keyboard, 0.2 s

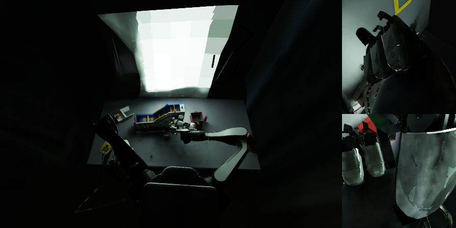R 76 1072 608, -52 26 81, -68 -70 -21, 58, tips 28 112 76, 30 30 82, 27 73 8, 43 70 -3, 56 69 -17. L -295 1183 428, 15 98 9, -51 0 86, 38, tips 26 -101 81, 27 -37 83, 22 -72 16, 38 -71 6, 54 -70 -5. Camera 1221, 1 84 54, 100 -2 0

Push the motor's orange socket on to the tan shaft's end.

R> z14 thumb 0 3 0 index -1 -3 0 L> d3 f12 s1 x1
